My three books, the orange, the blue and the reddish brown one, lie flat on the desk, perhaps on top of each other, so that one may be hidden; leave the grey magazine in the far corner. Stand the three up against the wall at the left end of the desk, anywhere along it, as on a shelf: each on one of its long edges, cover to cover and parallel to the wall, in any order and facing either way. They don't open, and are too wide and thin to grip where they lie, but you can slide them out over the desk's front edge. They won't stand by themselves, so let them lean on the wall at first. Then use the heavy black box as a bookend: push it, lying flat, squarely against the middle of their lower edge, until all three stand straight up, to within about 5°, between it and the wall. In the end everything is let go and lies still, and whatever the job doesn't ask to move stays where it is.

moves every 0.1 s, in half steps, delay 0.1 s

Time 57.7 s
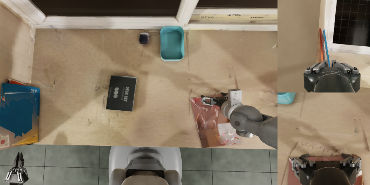C582 R583727276496591541599499511099e632587215 L358701208501502600599490499012e420639108

R506504438
R507504440
R504504443
R504504443
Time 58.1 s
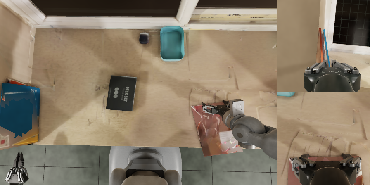C582 R584727266496591541599499511099e635586207 L358702208501502600599490499012e420639108

R502474461
R500444478
R498444494507512512491e527508385
R498464490511524524491e523532363
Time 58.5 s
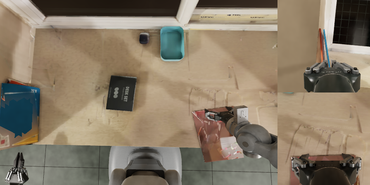C582 R585721260496592540600500510099e639586194 L358702208501502600599490499012e420639108

R502480478511530528481
R502476482511530528485
R502478478511530528479
R502474482513532527485
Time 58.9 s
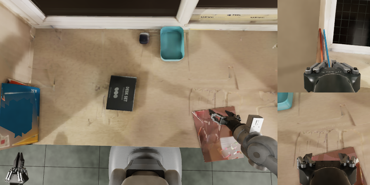C582 R586716256488587548598518491079e640595165 L358702208501502600599490499012e420639108

R503478475511530528482
R503482469511528528488
R508488459513530527486
R508488452513530527491
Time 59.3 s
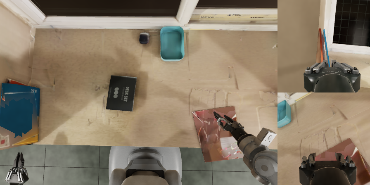C582 R587712251483580558589538474058e632603139 L358702208501502600599490499012e420639108

R510494443513528527490
R511494440513528527494
R516502430513528527493e425492409
R515502428513528527500e423492416
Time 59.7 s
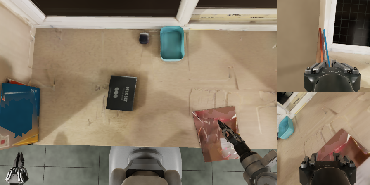C582 R588710240479569569572558463048e620602120 L358702208501502600599490499012e420639108

R516508423510526526500
R513508422510526526500
R512508446506518517500
R509510445506516515500
